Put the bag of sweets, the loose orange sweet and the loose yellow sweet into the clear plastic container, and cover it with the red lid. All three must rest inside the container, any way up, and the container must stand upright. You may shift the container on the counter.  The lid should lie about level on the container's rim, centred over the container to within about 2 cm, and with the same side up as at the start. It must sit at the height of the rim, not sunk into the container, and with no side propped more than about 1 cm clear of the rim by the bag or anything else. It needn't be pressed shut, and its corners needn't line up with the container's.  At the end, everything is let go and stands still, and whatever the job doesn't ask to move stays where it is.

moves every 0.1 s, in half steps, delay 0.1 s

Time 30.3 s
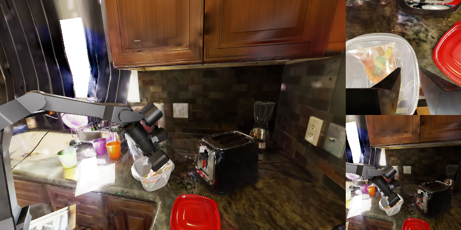C515 R486580365539588525545505411023

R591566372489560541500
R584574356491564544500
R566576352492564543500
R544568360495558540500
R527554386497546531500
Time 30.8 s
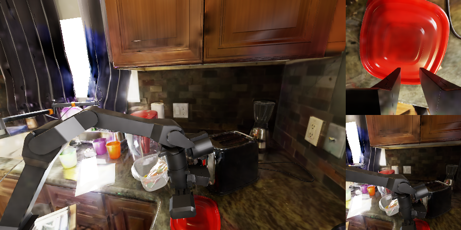C515 R506599328509600502487503401023

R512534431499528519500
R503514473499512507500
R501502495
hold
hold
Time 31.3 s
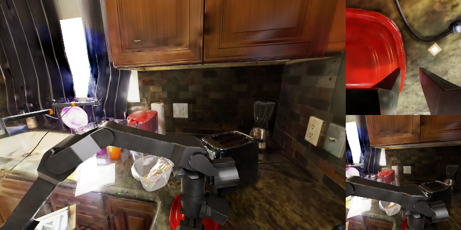C515 R508603320501600500476501403023

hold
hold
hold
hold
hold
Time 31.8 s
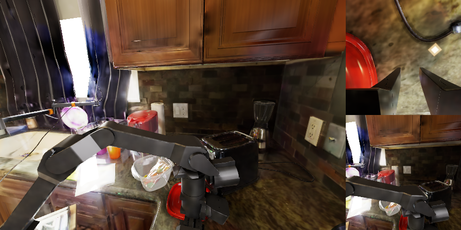C515 R508603320501600501476501403023

R493500532
R481500591
R474502609
R484500562
R497498511
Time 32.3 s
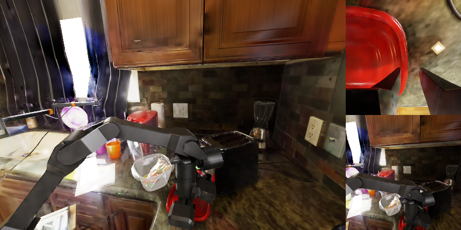C515 R504604336501600501476501403023

R501498495
hold
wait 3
R500512500500498500500
R502524499
R502530499
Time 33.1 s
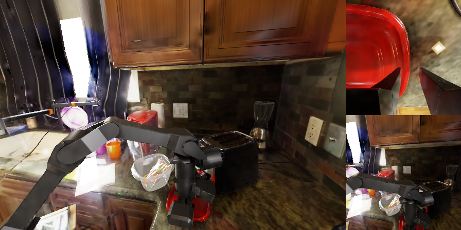C515 R504605335501600501476501403023

R503528498
R503520501
R500512500
R500506500500498500476
R500502500500498500476
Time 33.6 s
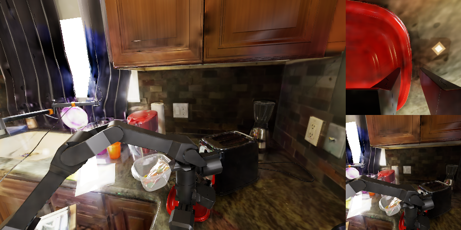C515 R505610335501600501476501403009

R500500500500500500490
R500500500500502500493
R500500500500500500493
R500500500500500500493
R505482497
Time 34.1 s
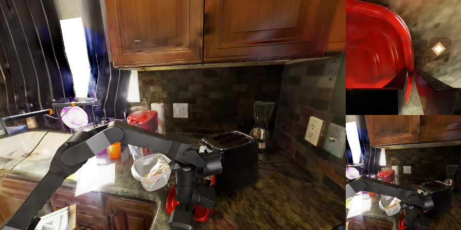C515 R505610335501600501477501403007

R508466493
R506438490500504500493
R501416490500506500493
R484408496501516502493
R470412503501524502493
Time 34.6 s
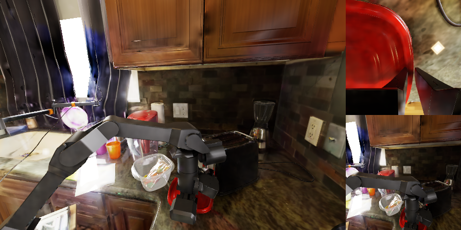C515 R506596333501600501473501404007

R469434506500522500493
R475450505500516500493
R489476501500508500493
R497492499
hold
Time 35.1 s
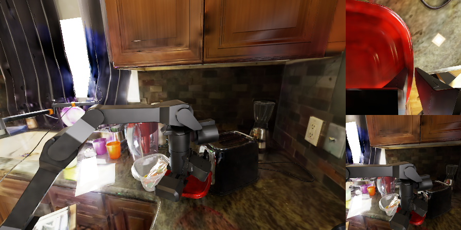C515 R500583334500600500460500408007

hold
hold
R496500505
R492500514500506500493
R482498529500510500493
R471496542500516500493
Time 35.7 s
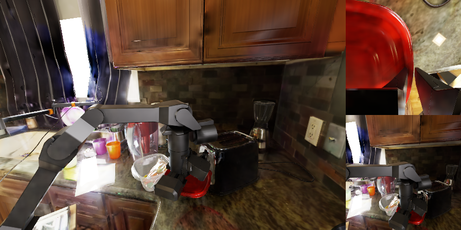C515 R499583336500600500458500409007

R462498551502518499493
R455498558502522499493
R445498561501524502493
R439498562501526502493
R432500562500528500493
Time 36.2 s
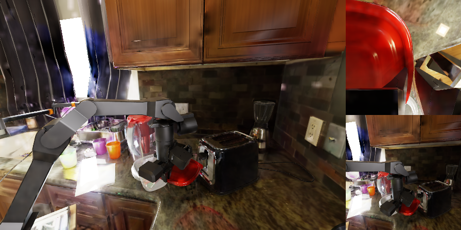C515 R488583349500600500443500418007

R430500558502528499493
R427500553502528499493
R428502548500528500493
R431504541501526502493
R434502533501524502493
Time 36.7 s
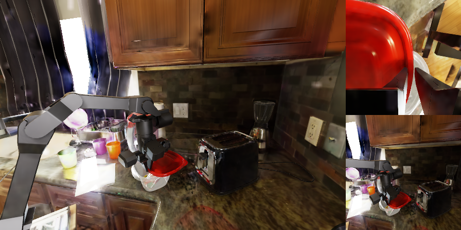C515 R470583363500600500425500434007

R443502525500520500493
R454502520500516500493
R464502514500512500493
R479502507500508500493
R491500505
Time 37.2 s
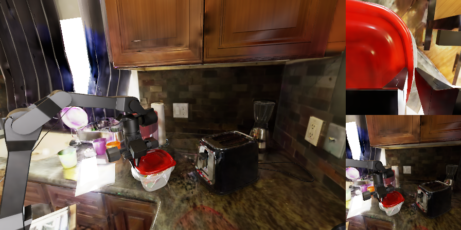C515 R458583368500600500416500445007

hold
hold
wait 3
R500512500
R500524500
R500532500502498499493
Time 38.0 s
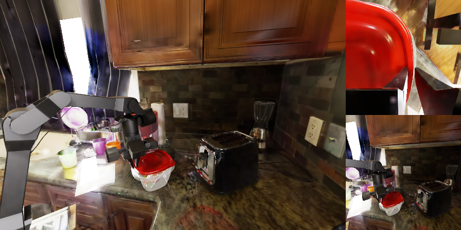C515 R458585368500600500416500446007

R499530498
R499520498
R500508500501500502515
R500502500501500502515
R498502501498500501514
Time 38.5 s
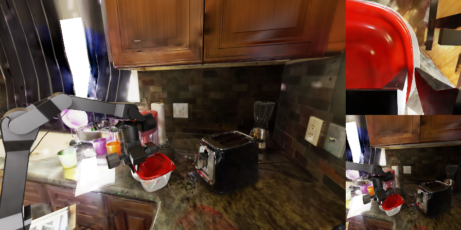C515 R458589368501600501416501446016

R497502499
hold
hold
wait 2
R499482498
R499462498
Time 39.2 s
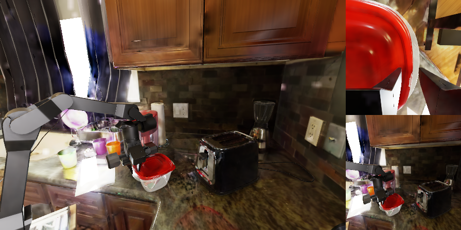C515 R458589369501600501416501445022

R493436492
R484422484
R482430480
R484448484
R492474491
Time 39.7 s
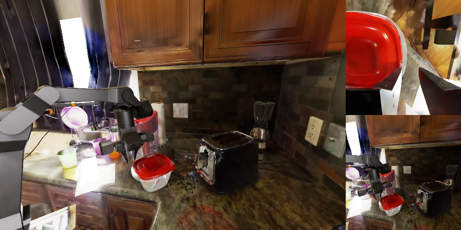C515 R455574365500600500416500445022

R498492497
hold
hold
hold
hold
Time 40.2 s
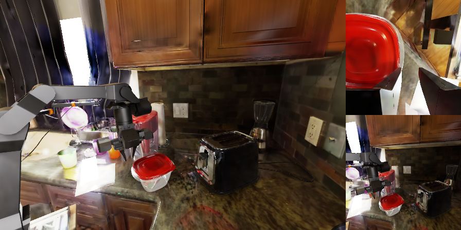C515 R454572364500600500416501445022

hold
hold
hold
hold
hold
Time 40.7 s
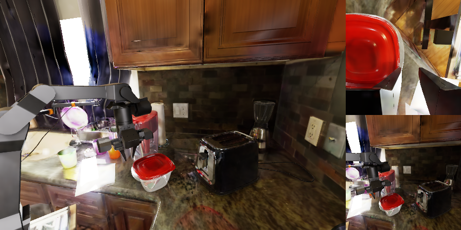C515 R454572364500600500416501445022

hold
hold
hold
hold
hold
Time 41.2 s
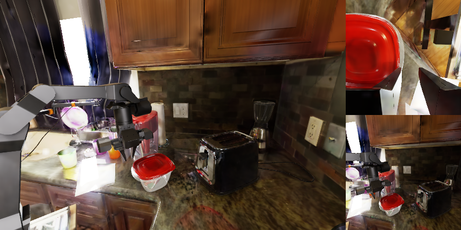C515 R454572364500600500416501445022

done
